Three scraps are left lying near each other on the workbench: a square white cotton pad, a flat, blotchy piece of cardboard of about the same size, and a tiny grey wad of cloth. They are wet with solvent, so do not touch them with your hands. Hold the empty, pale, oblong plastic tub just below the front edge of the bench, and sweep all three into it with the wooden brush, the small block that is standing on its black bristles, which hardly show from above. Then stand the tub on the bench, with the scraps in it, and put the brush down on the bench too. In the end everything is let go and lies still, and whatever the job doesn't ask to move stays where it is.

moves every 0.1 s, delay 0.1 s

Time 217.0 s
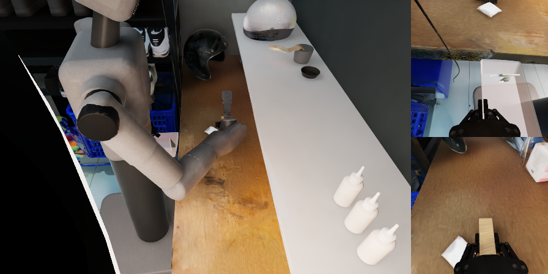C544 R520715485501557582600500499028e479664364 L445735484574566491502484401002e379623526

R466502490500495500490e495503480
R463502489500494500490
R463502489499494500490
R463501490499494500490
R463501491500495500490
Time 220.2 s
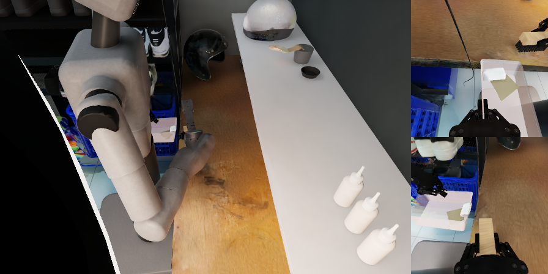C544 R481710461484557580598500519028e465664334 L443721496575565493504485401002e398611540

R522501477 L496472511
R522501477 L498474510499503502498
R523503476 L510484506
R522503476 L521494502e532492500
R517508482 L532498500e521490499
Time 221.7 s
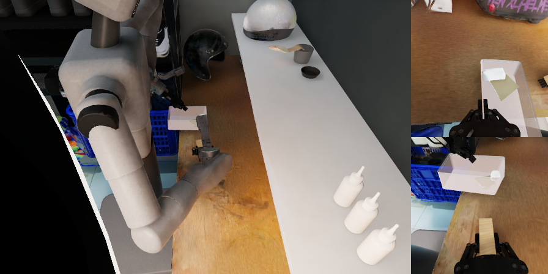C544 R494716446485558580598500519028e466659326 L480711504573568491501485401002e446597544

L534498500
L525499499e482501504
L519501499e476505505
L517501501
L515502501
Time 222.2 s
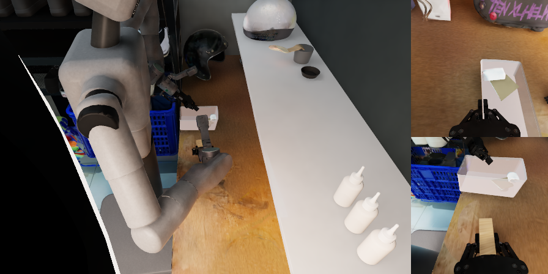C544 R494716446485558580598500519028e466659326 L493711504574567491501485401002e439597545

L511502499
L506502499
L502504499e487508502
L500507499e482512503
L501507500
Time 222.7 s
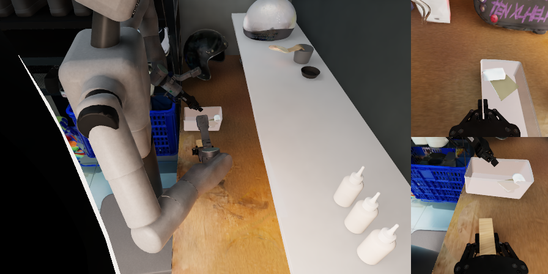C544 R494716446485558580598500519028e466659326 L496713504574567491501485401002e434599546

L501506500
L500505499
L500503499
hold
hold
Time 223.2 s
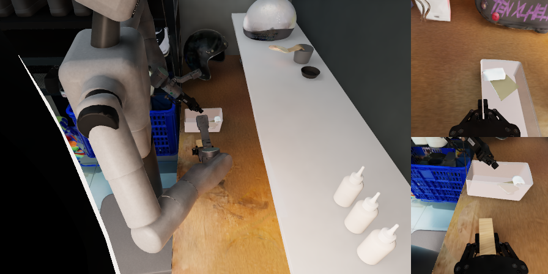C544 R494716446485558580598500519028e466659326 L497715505574566491502484401002e429603547

hold
hold
R500500500500500500525 L500500499500500500524
R500500500500500500525 L500500499500500500524
R500500500500500500522 L499501500500500500519
R500499500501500500506 L499501500500500500505
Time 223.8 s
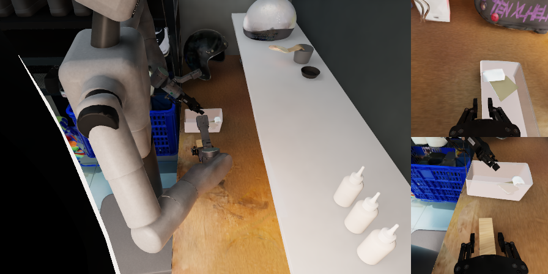C544 R494716446485558580598500519048e466659326 L497715504575566490501484401023e428604547

hold
hold
hold
R501494498 L498494501
R501487495 L497487501
R502477490 L496475500
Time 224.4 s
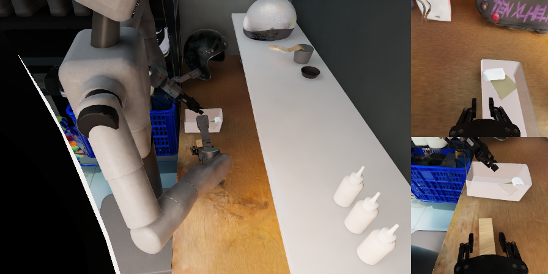C544 R494715445485557581598500518051e466658325 L496714505575566491502484401025e431601546

R503470487 L494468500
R505469483 L492467500e514460489
R505470480 L490469500e502463490
R504481485 L495479501
R503490492 L499489501
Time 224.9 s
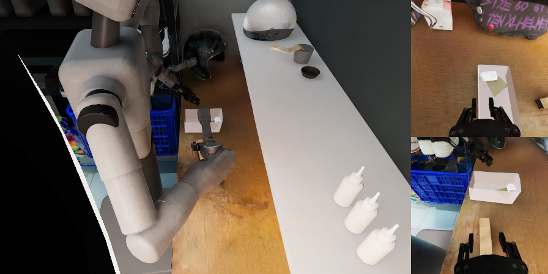C544 R496701438485557581598500518051e466653317 L492700505574566490501484401025e441584542

R500493495 L499495501e487496501
R501494496 L500496500e483498502
R500497498 L502497500
L502498499
hold
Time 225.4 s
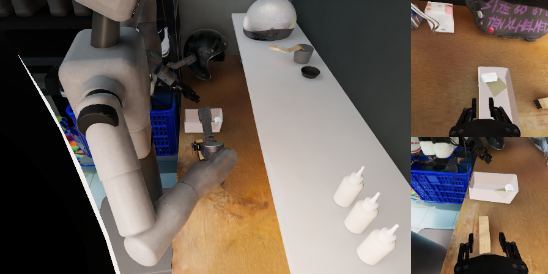C544 R496699436485557581598500518051e466651315 L492698505575566491501485401025e438582542

hold
hold
hold
hold
hold
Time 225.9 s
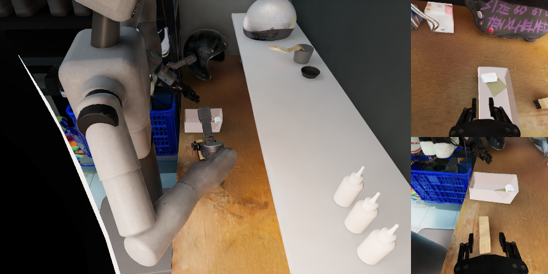C544 R496699436485557581598500519051e466651315 L492697505575566491501484401025e438582542

hold
hold
hold
hold
hold
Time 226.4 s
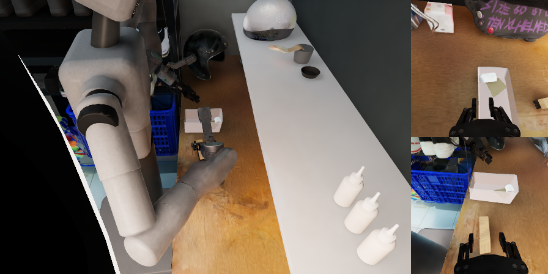C544 R496699436485557581598500519051e466651315 L492697505575566491501484401025e438582542

hold
hold
hold
hold
hold
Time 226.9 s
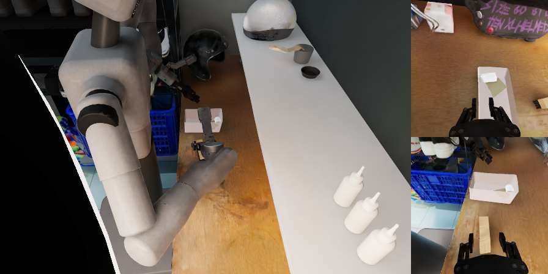C544 R496699436485557581598500519051e466651315 L492697505575566491501484401025e438582542

done
